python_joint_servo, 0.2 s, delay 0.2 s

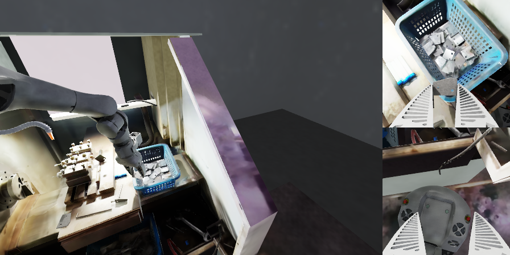R joints -87 5 -23 -119 -11 -73 -7, 200 -63 -207, 20 6 -98, 26 -97 0, 119. L joints -62 43 140 -83 -131 44 19, 597 288 73, 23 -1 -97, -23 -97 -5, 52. Base. Camera 53 26 647, 87 0 -50, -1 -100 -1
right.servo_j([-1.522, 0.088, -0.396, -2.080, -0.187, -1.282, -0.116])
right.gripper.move(0.119)
left.servo_j([-1.077, 0.743, 2.446, -1.456, -2.289, 0.770, 0.324])
left.gripper.move(0.052)
base.move(0.000, 0.000, 0.000)

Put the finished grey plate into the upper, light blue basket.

left.servo_j([-1.051, 0.691, 2.432, -1.403, -2.227, 0.766, 0.258])
left.gripper.move(0.039)
